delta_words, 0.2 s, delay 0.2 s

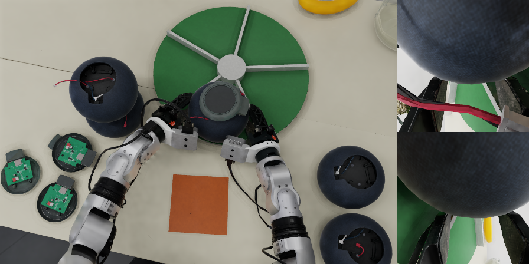R 118 769 305, -22 33 92, 7 -93 35, 42. L -23 771 335, 59 34 73, -7 93 -37, 42. Camera 842, 0 95 33, 100 0 0

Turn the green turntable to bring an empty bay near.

R right 22 up 29 near 36 ccw 2 tipleft 1 close 1 L left 37 up 30 near 23 cw 1
